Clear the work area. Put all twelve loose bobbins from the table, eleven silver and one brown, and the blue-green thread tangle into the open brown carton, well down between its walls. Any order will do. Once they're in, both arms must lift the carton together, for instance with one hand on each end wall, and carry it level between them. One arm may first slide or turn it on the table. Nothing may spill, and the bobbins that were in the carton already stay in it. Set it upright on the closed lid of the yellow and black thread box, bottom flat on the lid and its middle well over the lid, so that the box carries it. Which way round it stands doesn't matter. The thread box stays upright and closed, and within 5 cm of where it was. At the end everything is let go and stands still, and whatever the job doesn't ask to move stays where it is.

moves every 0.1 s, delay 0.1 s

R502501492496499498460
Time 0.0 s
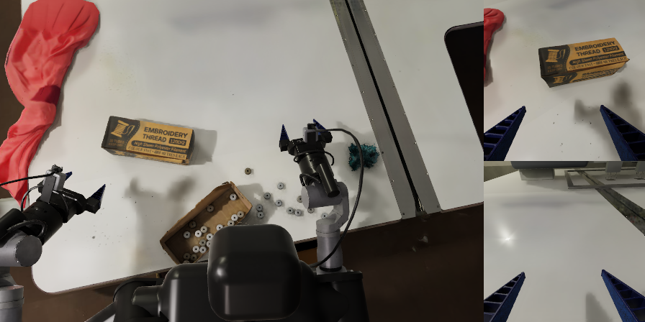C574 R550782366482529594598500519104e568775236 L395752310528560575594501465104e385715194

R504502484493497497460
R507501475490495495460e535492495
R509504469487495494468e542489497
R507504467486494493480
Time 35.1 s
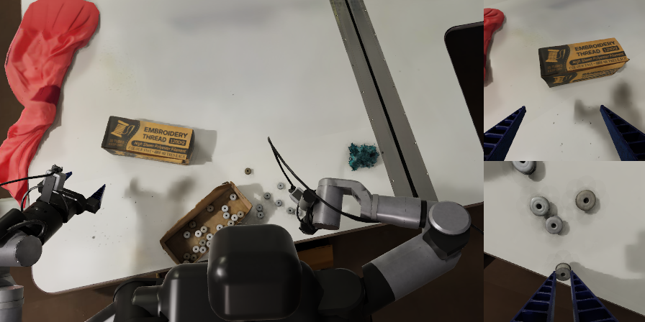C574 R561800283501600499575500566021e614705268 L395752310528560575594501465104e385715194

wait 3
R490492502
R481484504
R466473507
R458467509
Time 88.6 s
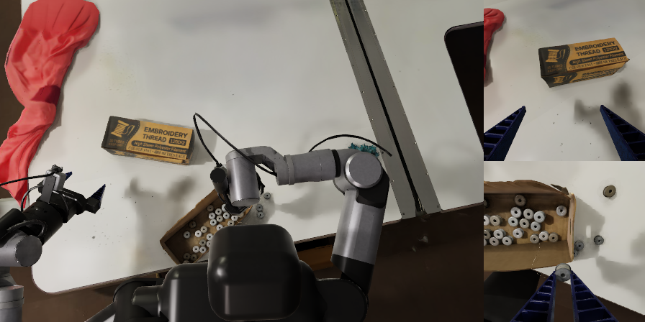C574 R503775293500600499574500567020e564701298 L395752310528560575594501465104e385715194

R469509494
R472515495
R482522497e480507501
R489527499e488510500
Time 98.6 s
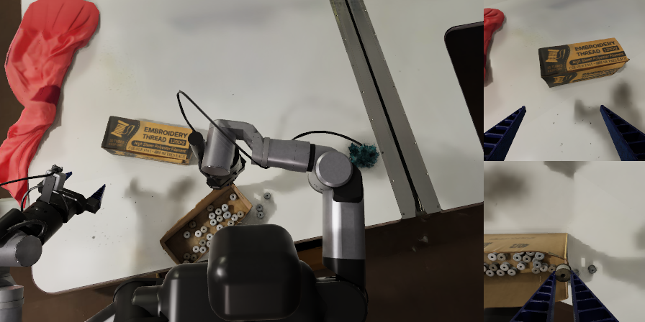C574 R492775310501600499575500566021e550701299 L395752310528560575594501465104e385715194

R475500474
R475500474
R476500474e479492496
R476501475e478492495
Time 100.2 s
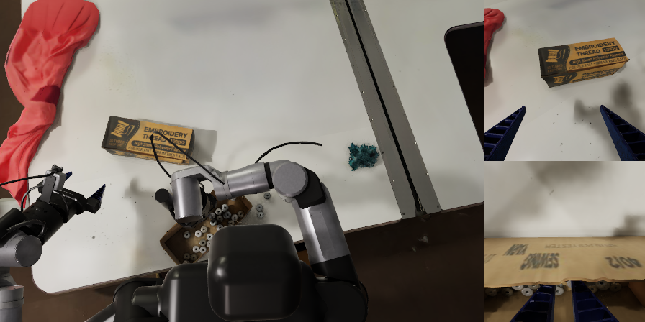C574 R473795288500600500575500567021e531709295 L395752310528560575594501465104e385715194

R501511500
R501507500
R501507499
R501508500
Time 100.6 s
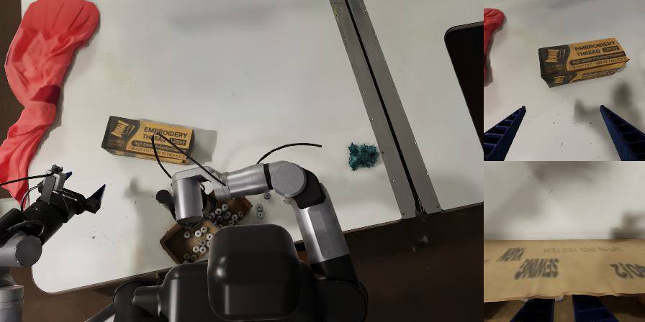C574 R473798288500600500575500567021e531710295 L395752310528560575594501465104e385715194

R501510499e498500499
R500507500e498499499
R501501501500500499514
R500498501500500500512
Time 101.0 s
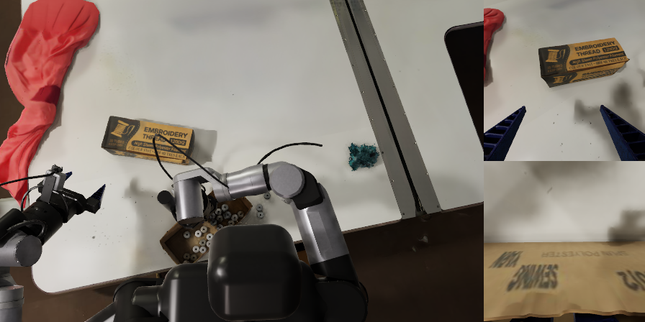C574 R473800288500600499575500566022e531710294 L395752310528560575594501465104e385715194

R500498500500500500508
hold
hold
hold
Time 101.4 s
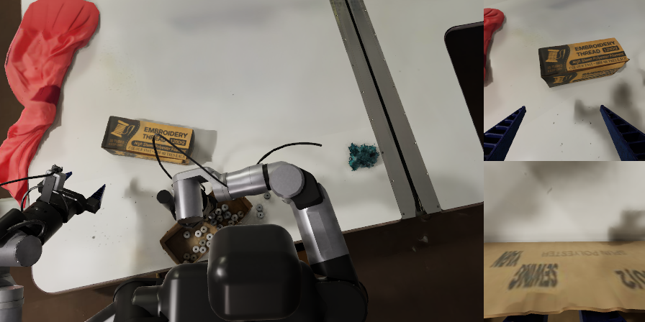C574 R473800288501600499575500566031e531709294 L395752310528560575594501465104e385715194

R500487500
R500475500
R499458501501498501500
R499447501502496502500
R506449504502495503507
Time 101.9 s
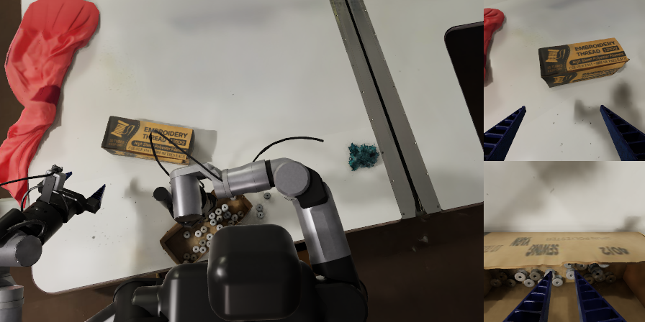C574 R473784288500600500573500568031e534702295 L395752310528560575594501465104e385715194

R516457506502494503507
R526475509502494502500
R530489509502495502500
R533498509501496501500
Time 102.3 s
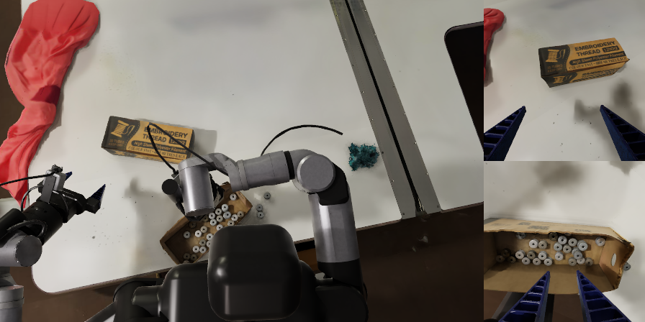C574 R482772292496600503568500574038e545695297 L395752310528560575594501465104e385715194

R532501509501496501500
R532502509501497502500e537508502
R533502509501497502500e539509500
R534502509500496501500
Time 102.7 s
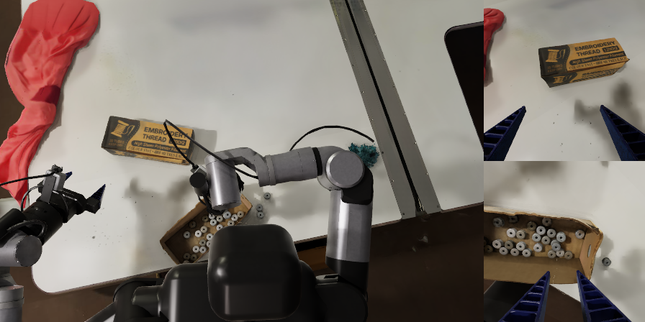C574 R496771297494600504564501577038e560695298 L395752310528560575594501465104e385715194

R534501509501496501500
R533503510501497502500
R532506509501496502500
R531512508501496502500
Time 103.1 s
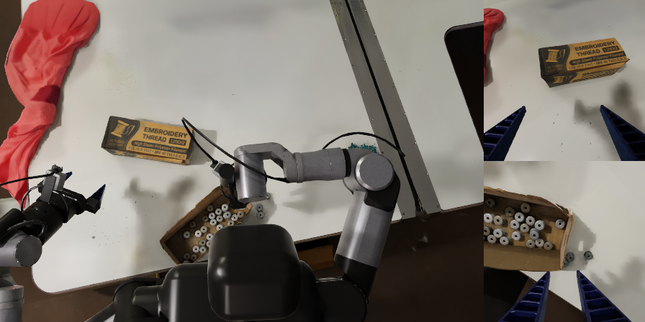C574 R509772302492600506559500581038e575697296 L395752310528560575594501465104e385715194

R530516507501496502500
R527522506501496501500
R523527505501496501500e524519490
R518530502500496501500e519521492
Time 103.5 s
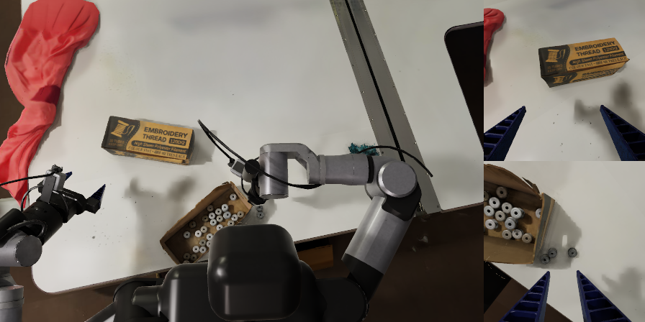C574 R520780306489599508553499585038e586700292 L395752310528560575594501465104e385715194

R513529500500497502500
R509526499
R508525499499498501500
R504515499
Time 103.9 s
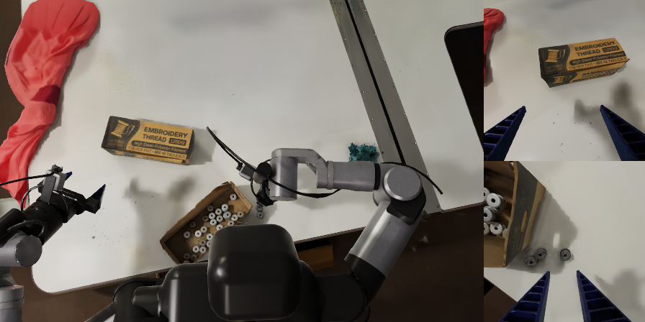C574 R523789307486599508550500587038e591706290 L395752310528560575594501465104e385715194

R506514499
R504515501501499500500
R505513499
R503511498
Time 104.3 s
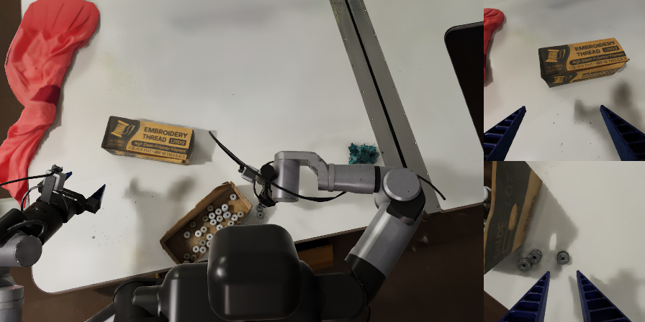C574 R525794307486599508549500587038e592709289 L395752310528560575594501465104e385715194

R502511499
R502511499499499500500
R502508499
R502508499
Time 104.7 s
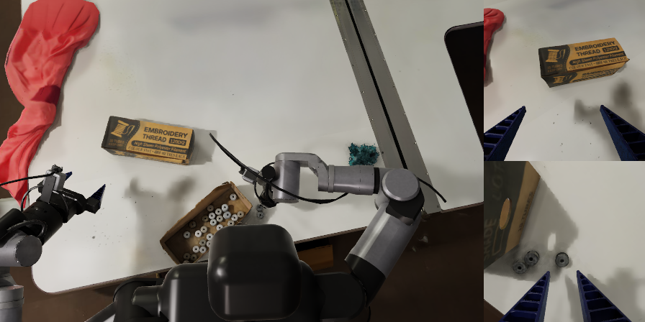C574 R525797307486599508548500588038e593710289 L395752310528560575594501465104e385715194

R501509499
R501509499500499501500
R500507499
R502504499
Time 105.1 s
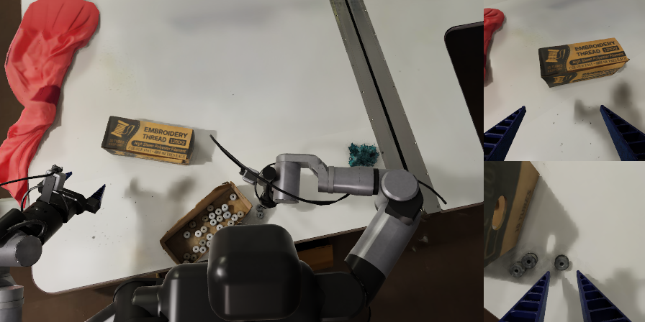C574 R525800307485599508547500588038e593712289 L395752310528560575594501465104e385715194

R501503499
R501502499
R501502499
R501502499
R501502499
R501502499
R501502499
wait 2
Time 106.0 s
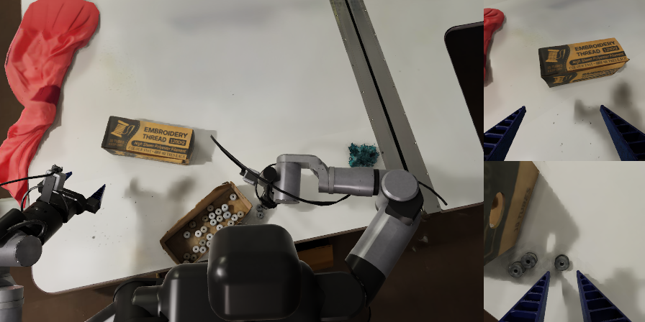C574 R526800307485599508547500588038e593712288 L395752310528560575594501465104e385715194

hold
R499506500
R498512501
R497513500499501500493
R498512500500501499493
R498507500500500500474
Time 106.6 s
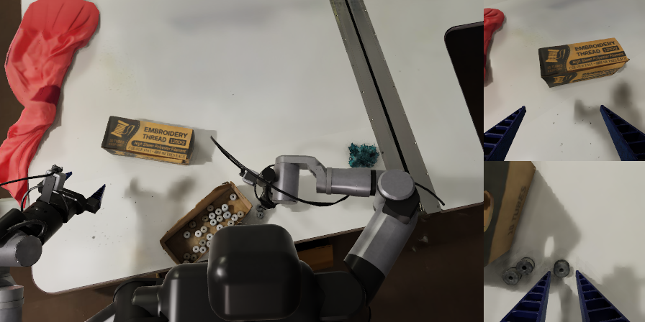C574 R525805308485599508547500588032e592714289 L395752310528560575594501465104e385715194

R499502499499500500478
R500498500500500500489
R500497500500500500490
R502488499500500500490
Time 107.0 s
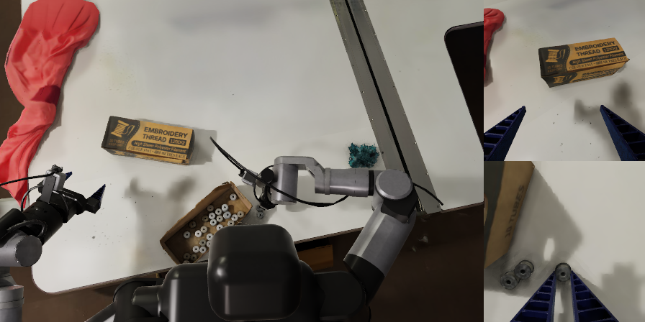C574 R525806307485599508547500588021e592714289 L395752310528560575594501465104e385715194

R502479499500500500490
R500484501
R499494501
R499498500
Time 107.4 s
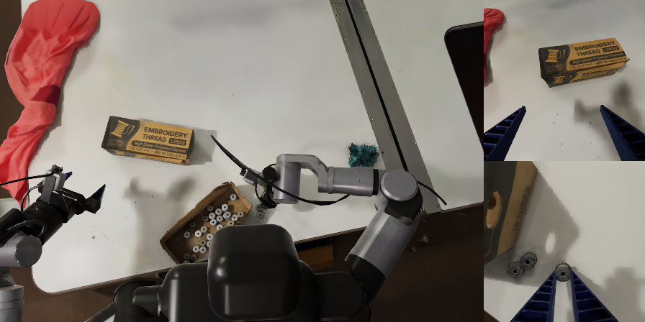C574 R526801307485599507548500588021e593712289 L395752310528560575594501465104e385715194

R499498500
R499498500
R499498500
R499498500
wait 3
R495488499
R490476497499500499490
R481461497499500498490
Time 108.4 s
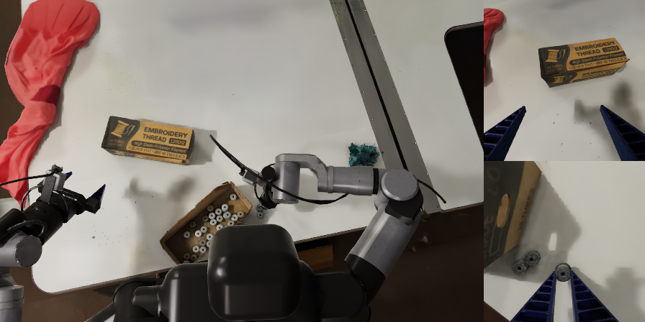C574 R524796306486599506548501588021e590709290 L395752310528560575594501465104e385715194

R476451496499500497490
R472453498500499497490
R471461497500499497490
R468477494499500498490e465495513
